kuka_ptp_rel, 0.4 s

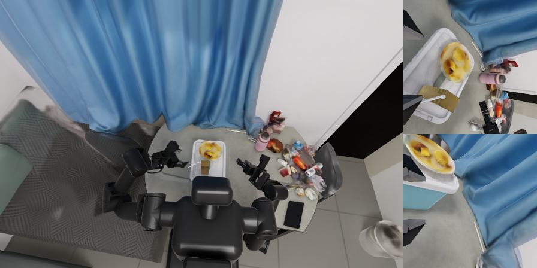R joints 8 0 -29 -140 -63 83 -10, 405 -201 225, 77 43 -47, 12 -82 -56, 55. L joints -17 47 15 -148 83 89 -2, 348 150 348, 47 -63 -62, -81 -58 -2, 77. Camera -187 23 1410, 55 3 -84, 6 -100 1

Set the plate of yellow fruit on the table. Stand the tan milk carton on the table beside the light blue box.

R: PTP_REL {A1 -8.78, A2 -1.70, A3 0.60, A4 15.72, A5 -36.19, A6 3.61, A7 -35.48}
R: GRIP(44.0)
L: PTP_REL {A1 -24.42, A2 -0.26, A3 -26.78, A4 11.31, A5 15.61, A6 -0.01, A7 15.45}
L: GRIP(68.1)
